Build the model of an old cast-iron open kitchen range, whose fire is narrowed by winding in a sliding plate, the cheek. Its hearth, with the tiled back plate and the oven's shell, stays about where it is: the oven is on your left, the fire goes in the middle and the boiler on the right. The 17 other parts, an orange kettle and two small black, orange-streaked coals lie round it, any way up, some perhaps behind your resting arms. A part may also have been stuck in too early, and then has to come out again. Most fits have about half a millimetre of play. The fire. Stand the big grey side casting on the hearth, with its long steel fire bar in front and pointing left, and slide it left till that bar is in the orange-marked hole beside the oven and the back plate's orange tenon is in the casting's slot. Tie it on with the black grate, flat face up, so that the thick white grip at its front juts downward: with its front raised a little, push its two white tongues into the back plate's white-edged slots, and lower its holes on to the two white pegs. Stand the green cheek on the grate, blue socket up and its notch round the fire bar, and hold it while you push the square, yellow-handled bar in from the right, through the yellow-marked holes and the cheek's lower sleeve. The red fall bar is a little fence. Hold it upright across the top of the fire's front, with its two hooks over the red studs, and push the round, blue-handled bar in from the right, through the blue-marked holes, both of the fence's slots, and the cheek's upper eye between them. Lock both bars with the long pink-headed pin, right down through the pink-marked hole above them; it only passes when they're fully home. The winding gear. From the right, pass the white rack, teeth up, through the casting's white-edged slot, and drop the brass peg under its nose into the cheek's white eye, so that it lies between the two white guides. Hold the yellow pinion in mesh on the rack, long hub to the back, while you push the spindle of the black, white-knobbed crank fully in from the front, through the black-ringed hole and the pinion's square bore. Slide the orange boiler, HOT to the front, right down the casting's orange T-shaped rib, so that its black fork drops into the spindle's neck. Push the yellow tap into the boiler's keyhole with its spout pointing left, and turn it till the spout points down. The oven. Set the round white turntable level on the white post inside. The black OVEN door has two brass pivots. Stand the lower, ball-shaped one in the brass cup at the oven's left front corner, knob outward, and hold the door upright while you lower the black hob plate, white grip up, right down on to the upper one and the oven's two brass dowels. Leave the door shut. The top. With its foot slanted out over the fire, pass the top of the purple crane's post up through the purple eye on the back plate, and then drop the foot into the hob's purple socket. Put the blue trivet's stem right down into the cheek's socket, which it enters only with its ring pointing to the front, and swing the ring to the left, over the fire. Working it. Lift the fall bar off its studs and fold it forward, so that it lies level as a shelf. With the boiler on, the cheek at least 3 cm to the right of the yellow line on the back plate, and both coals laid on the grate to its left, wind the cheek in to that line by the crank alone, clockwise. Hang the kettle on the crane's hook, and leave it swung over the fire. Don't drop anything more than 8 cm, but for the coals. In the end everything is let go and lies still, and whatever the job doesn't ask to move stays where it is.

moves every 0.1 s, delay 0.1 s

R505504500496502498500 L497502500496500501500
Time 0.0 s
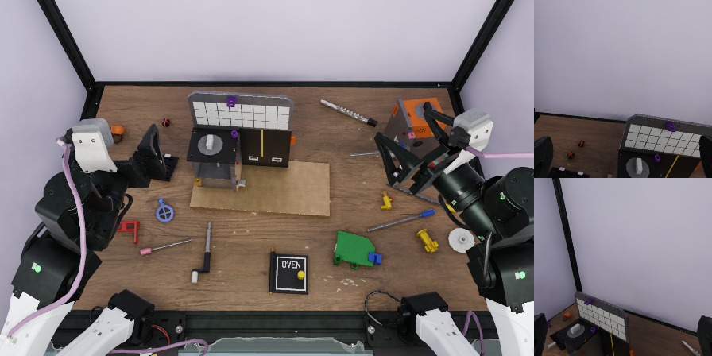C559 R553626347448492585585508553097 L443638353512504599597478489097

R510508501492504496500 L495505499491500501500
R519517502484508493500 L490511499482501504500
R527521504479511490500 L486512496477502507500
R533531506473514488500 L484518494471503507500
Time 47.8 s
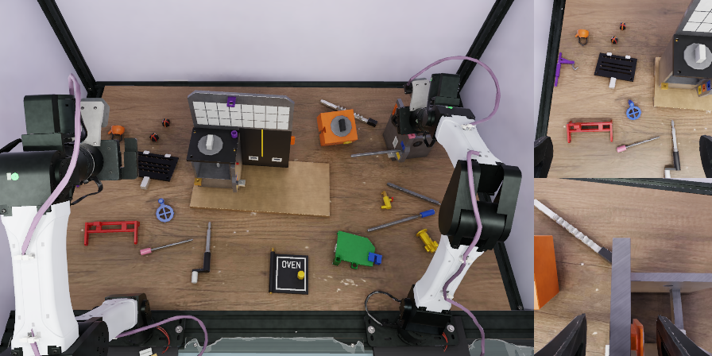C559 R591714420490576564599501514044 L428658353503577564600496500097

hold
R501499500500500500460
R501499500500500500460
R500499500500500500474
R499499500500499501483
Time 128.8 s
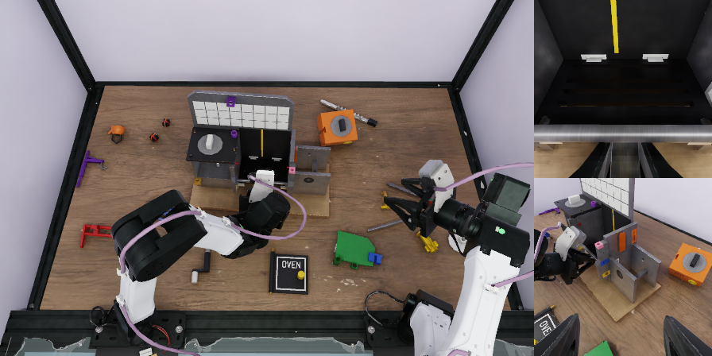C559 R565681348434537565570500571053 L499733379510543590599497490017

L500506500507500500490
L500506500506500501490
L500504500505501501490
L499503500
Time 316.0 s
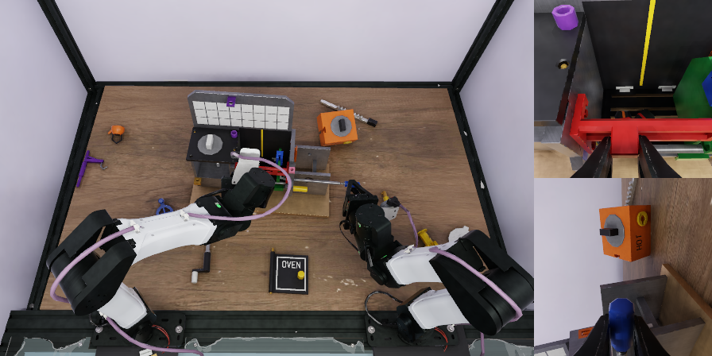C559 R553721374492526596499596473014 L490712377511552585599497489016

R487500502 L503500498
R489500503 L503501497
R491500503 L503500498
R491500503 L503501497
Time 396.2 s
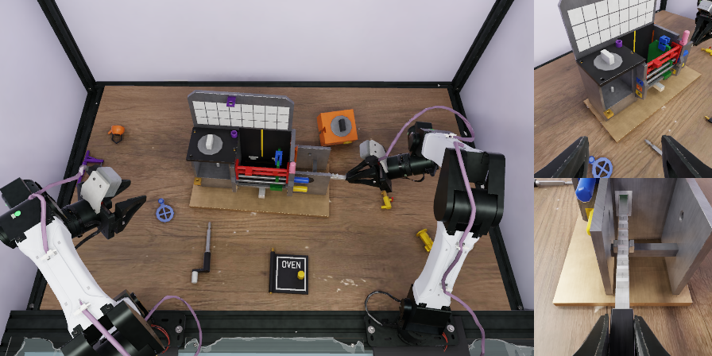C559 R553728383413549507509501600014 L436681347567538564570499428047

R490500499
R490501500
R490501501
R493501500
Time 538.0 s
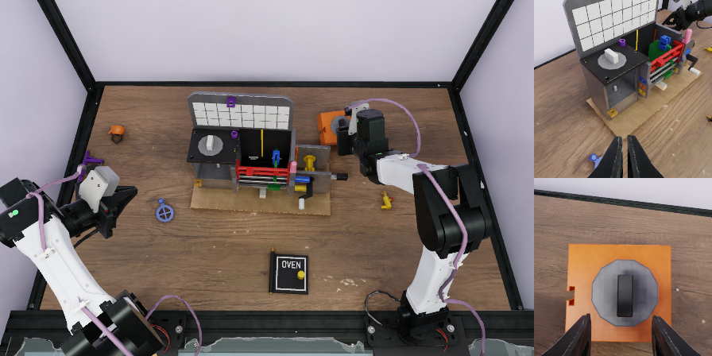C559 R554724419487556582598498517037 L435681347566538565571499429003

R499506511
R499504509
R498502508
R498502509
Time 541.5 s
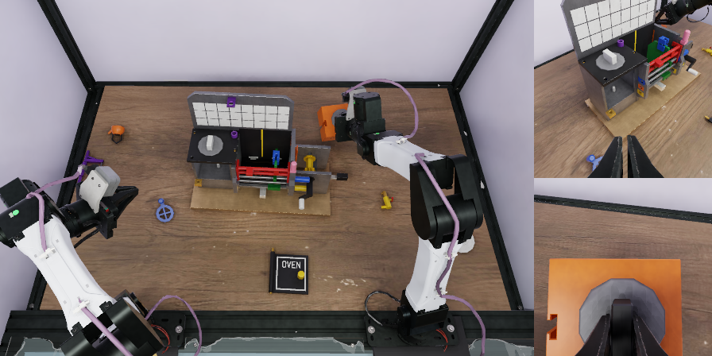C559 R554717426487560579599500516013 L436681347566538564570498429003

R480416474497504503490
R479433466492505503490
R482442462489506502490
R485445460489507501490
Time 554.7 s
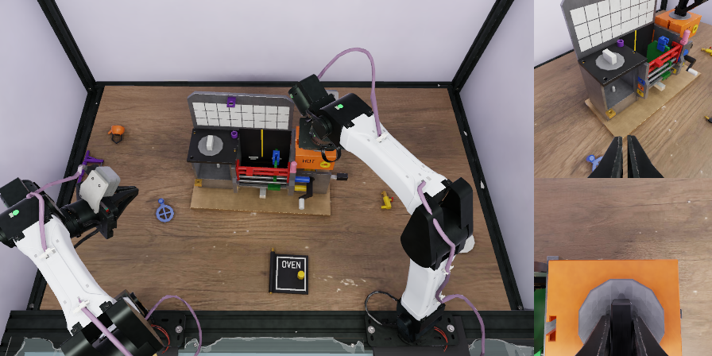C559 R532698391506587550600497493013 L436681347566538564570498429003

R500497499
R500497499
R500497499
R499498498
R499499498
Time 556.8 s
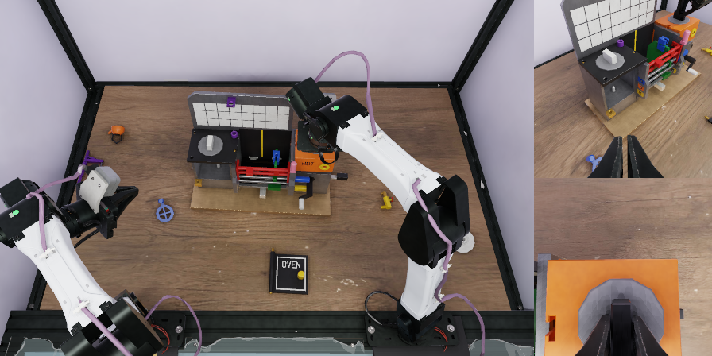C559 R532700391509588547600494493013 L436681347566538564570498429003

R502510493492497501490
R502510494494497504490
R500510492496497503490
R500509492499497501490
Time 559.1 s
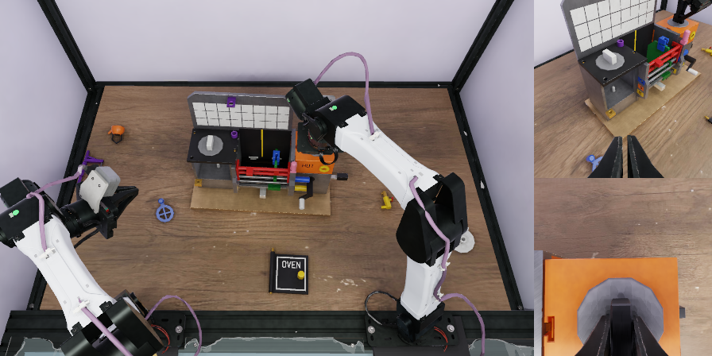C559 R532703391508589546600494493013 L436681347566538564570498429003

R501501493497498500490
R501501493497498500490
R501501493497498500490
R502502496498499500490
R503503499498500499490
R503503498498500500536
R503503498498500500536
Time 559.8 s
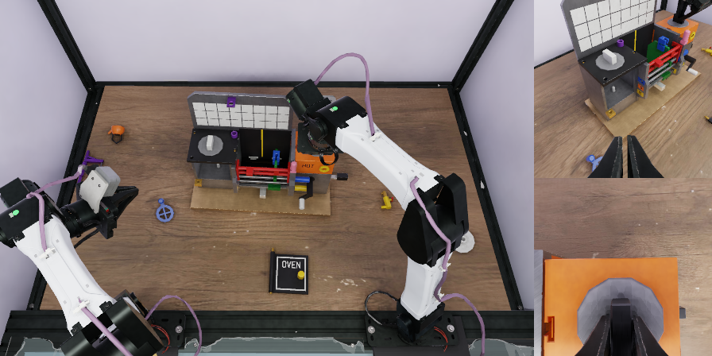C559 R532703391508588546600494493015 L436681347566538564570498429003

R502503498498500500530
R501504499
R501504499
R501504500
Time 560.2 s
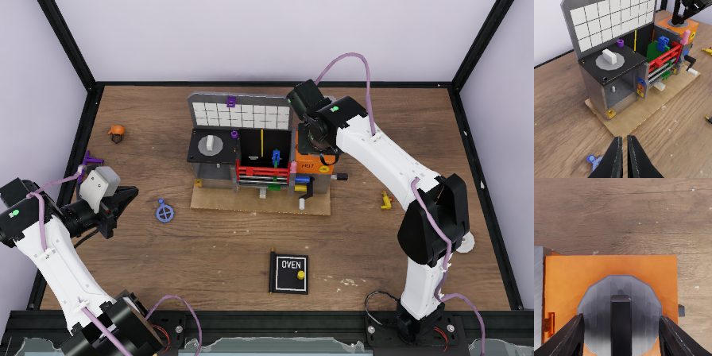C559 R532703391508589546600494494047 L436681347566538564570498429003

R501504500
R498494496499500500500
R495485493500499500500
R495467483
R494450475
R507459474502498505500
R524478474502498507500
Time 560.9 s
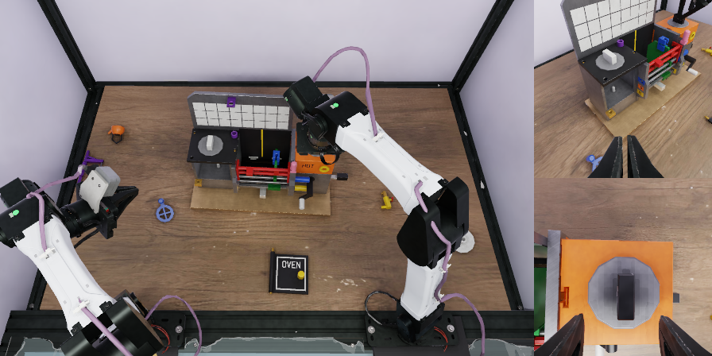C559 R530696386507589545600493498047 L436681347566538564570498429003

R527496482500499506500
R528508489502498507500
R524513497505497509500
R518516498504497507500
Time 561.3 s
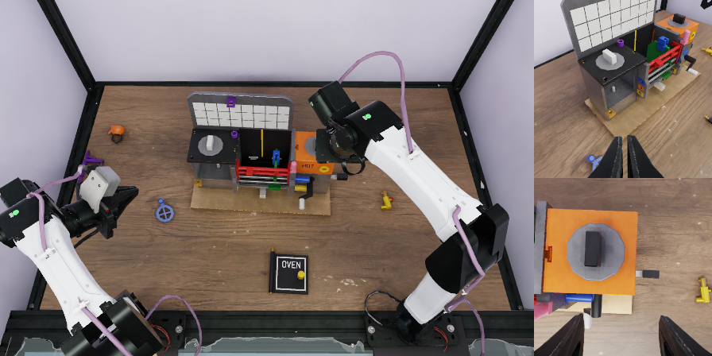C559 R540693377502590544600498499047 L436681347566538564570498429003

R520508499507496509505
R518505501510495511505
R521511498508495510500
R523512497510495509500
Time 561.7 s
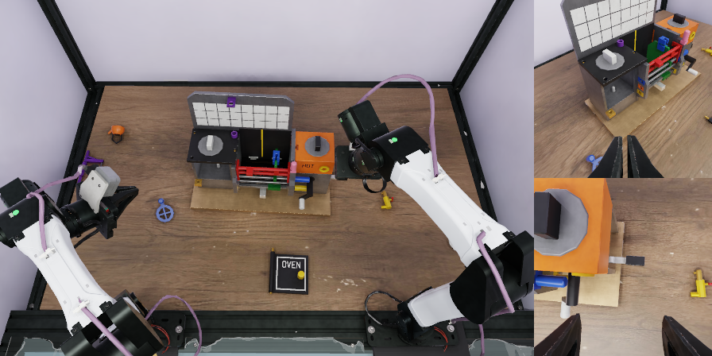C559 R549698371495589546600504502051 L436681347566538564570498429003

R521512499512493508500
R520516498511493507500
R522517499513493506500
R520517501515492505500
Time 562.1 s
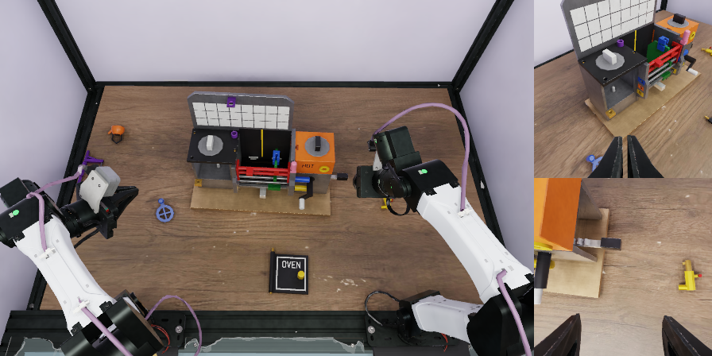C559 R559705365489586551599510505051 L436681347566538564570498429003

R520519501515492504500
R520520502516492503500
R519519504517491502500
R520522503518491501500
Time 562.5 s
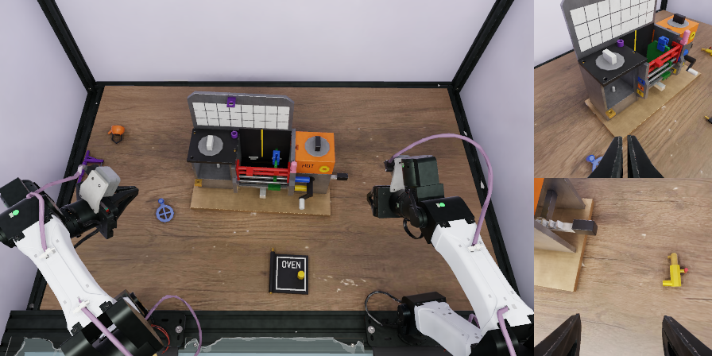C559 R568714360485580558599511510051 L436681347566538564570498429003

R512511507515492501500
R512510507516492500500
R514511506517491500500
R520521500518492499500
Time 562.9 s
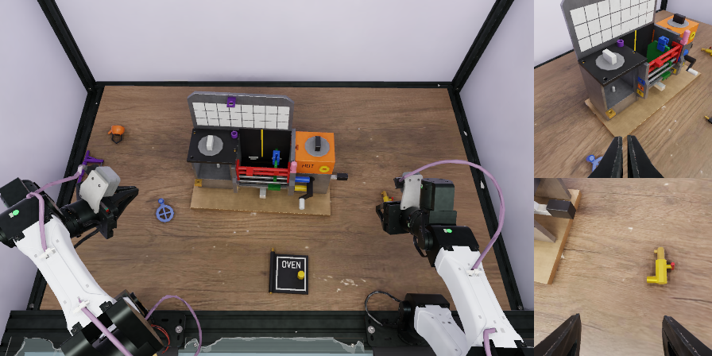C559 R575722357482574565598510515051 L436681347566538564570498429003

R515514502515493499500
R512510503517491498500
R512508504519490497500
R515513500518492497500
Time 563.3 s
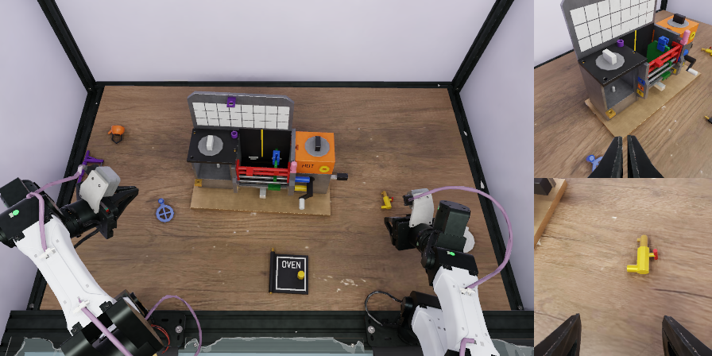C559 R582730354482567572598506518051 L436681347566538564570498429003

R508513507514493498500
R499505517513492498500
R495501522510493498500
R495500523509495499500
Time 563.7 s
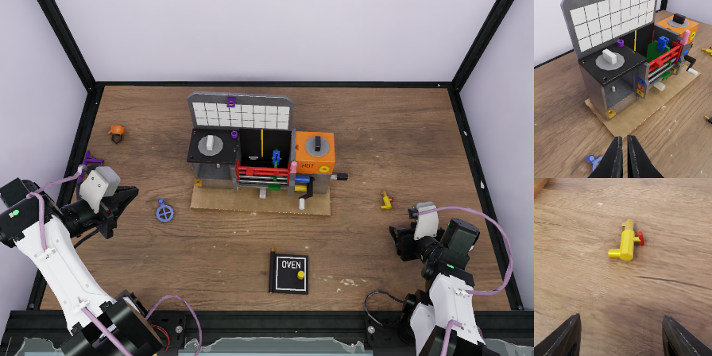C559 R585737353481562576598504521051 L436681347566538564570498429003

R496495522509497499500
R499495521508499499500
R501494517507500500500
R502496515505501500500
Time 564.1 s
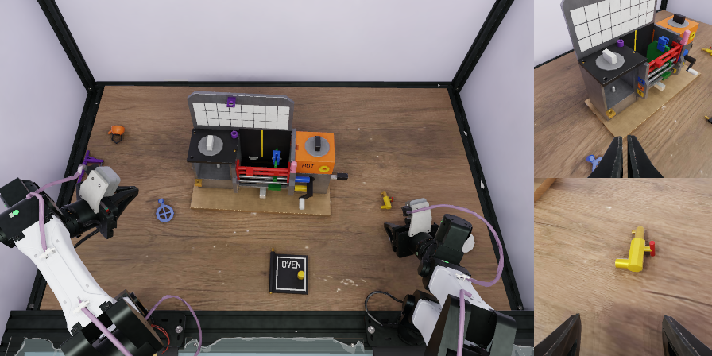C559 R583739357478560577597502526051 L436681347566538564570498429003

R501497514505502500500
R501498512504502501500
R502496512504502501500
R504494511504503501500
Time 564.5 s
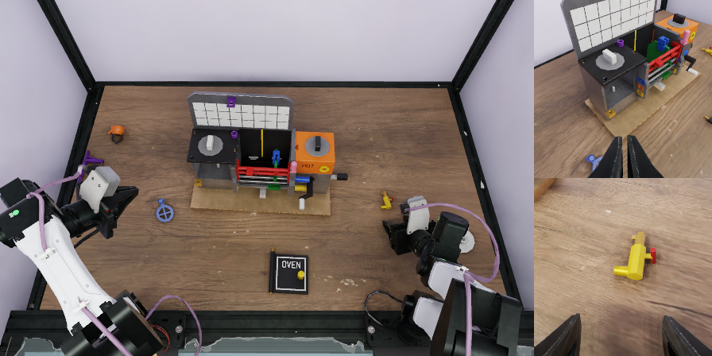C559 R583740359478559577596501527051 L436681347566538564570498429003

R504494510504503501500
R503494509504503501500
R502495508503502502500
R501496506502502502500
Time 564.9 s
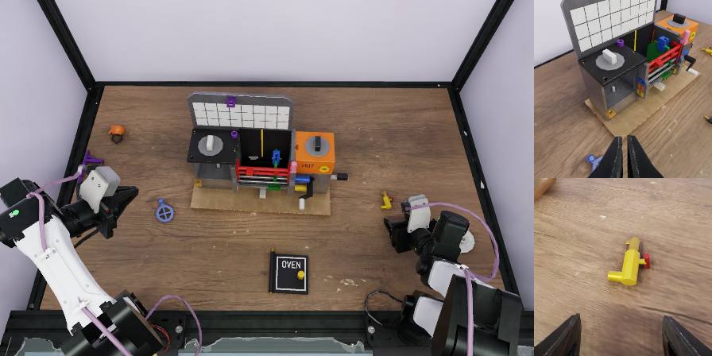C559 R584739360479558579597500525051 L436681347566538564570498429003

R501497505
R501497505
R501497505
R501497505
R501497505
R501497505
R501497505
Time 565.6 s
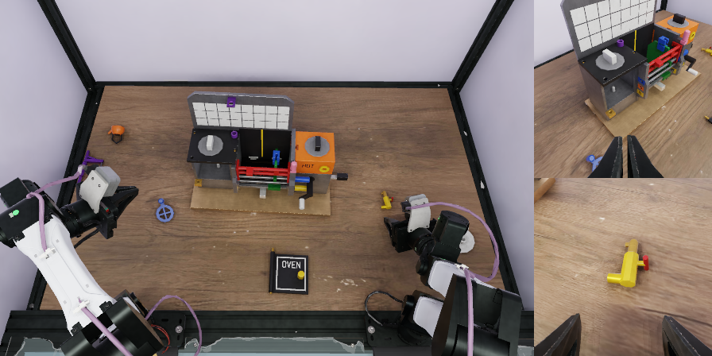C559 R584739360480558579597500525051 L436681347566538564570498429003

R501497505
R501497504
R500497503
R500497503
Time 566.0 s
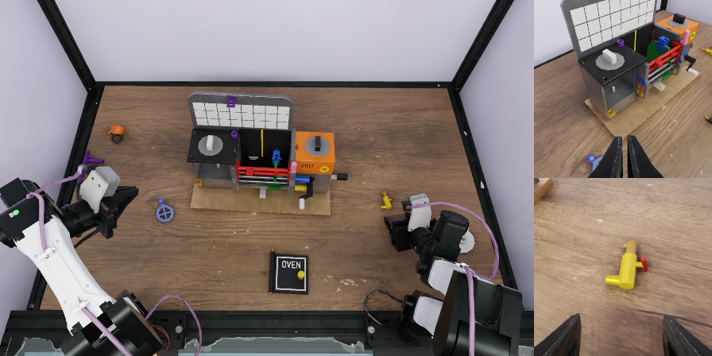C559 R584739361480557579597501524051 L436681347566538564570498429003

R500498503
R500498502
R500498502
R500498502
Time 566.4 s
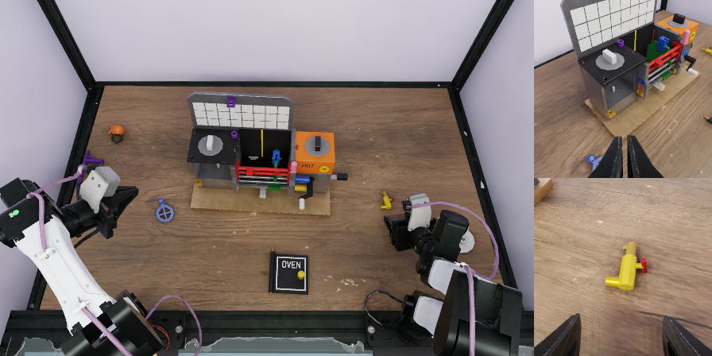C559 R584739361480557580597501524051 L436681347566538564570498429003

R500498502
R500498502
R500498502
R500498502
R501498502
R501498502
R501499501
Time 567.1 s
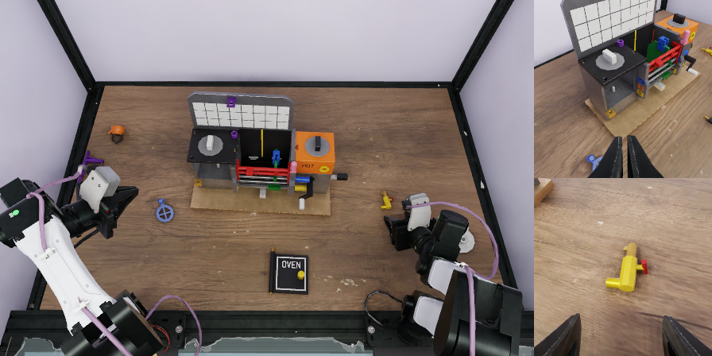C559 R584739361480557580597501524051 L436681347566538564570498429003

hold
R499500504501501500500
R498502506501503499500
R495505511501506499500
R495508514502509499500
R497509516503511500500
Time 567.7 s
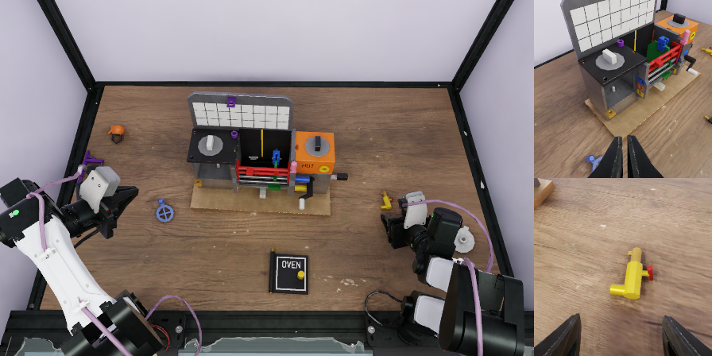C559 R582740363480557580597501523051 L436681347566538564570498429003

R502507516504511500500
R505500517506510499500
R507494515506508499500
R505494513506506499500
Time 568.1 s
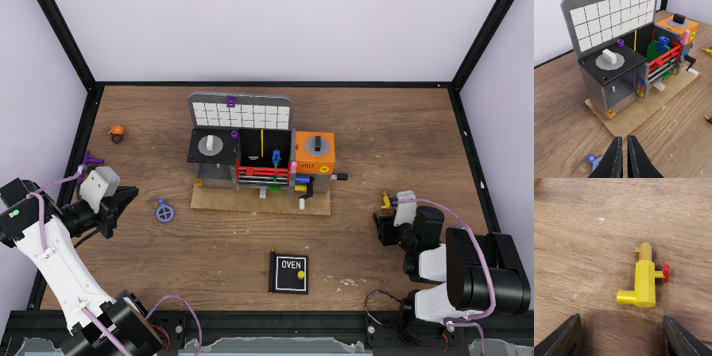C559 R579745366485558580598502517051 L436681347566538564570498429003

R505495512505504499500
R503499512503503499500
R503498511503502499500
R503498511
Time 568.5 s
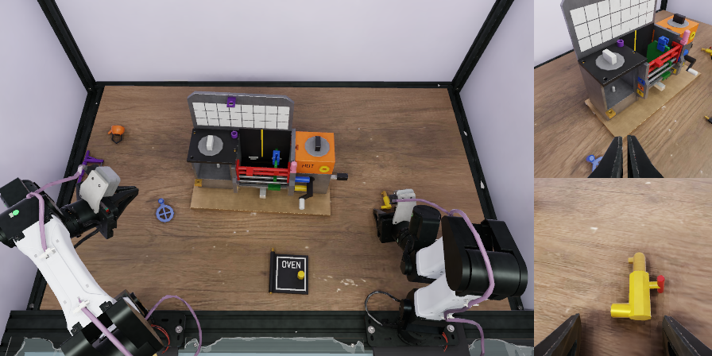C559 R580745368488556582599501514051 L436681347566538564570498429003

R503500510
R502500508
R502500506
R502500504
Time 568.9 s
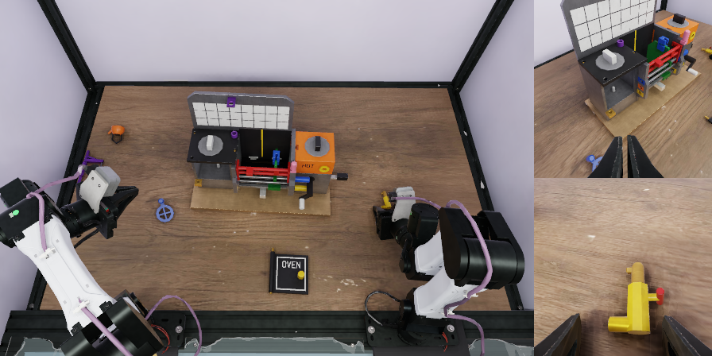C559 R580745370488554583599501514051 L436681347566538564570498429003

R503500503
R503500503
R503500503
R503500503
R503500503
R502500503
R502500504
R503500503
R503500503
R503500503
R503500503
R502500503
R502500503
R502501502
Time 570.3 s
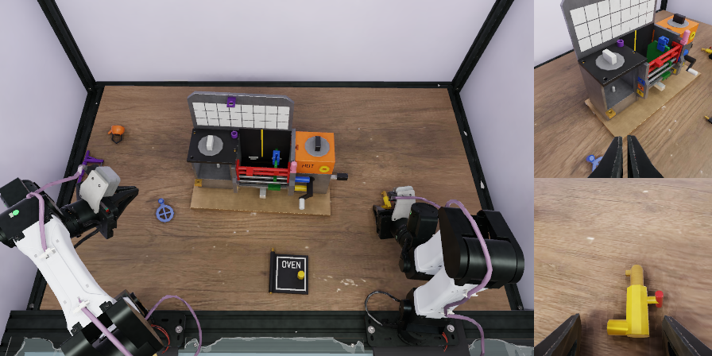C559 R580745371489554583599500513051 L436681347566538564570498429003

R501501501
hold
hold
hold
R501501501499500500460
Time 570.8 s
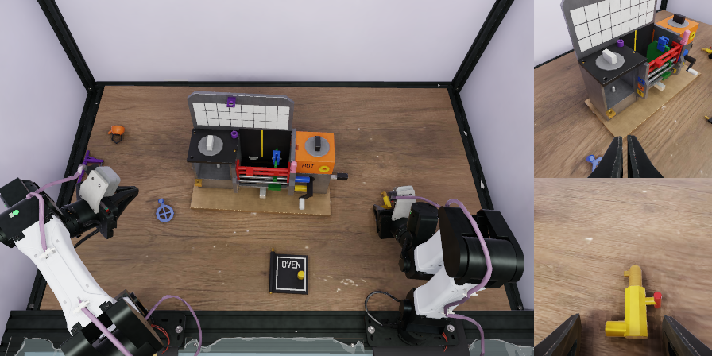C559 R580745371489554583599500513051 L436681347566538564570498429003

R501501500499500500460
R501497501500500500463
R501492501502500500475
R501490501501500500475
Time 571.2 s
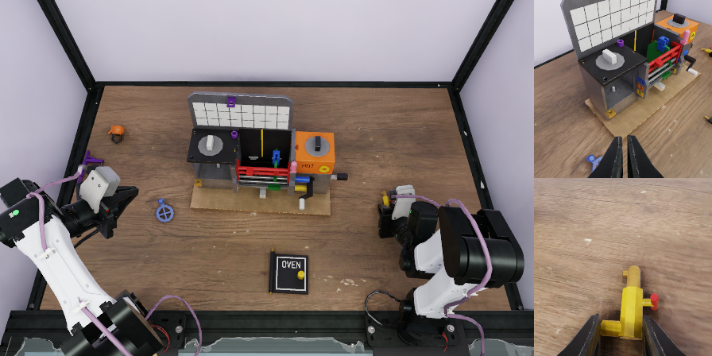C559 R580745371489555583599500513026 L436681347566538564570498429003

R501487501501500500475
R501480501
R501475500
R500470498
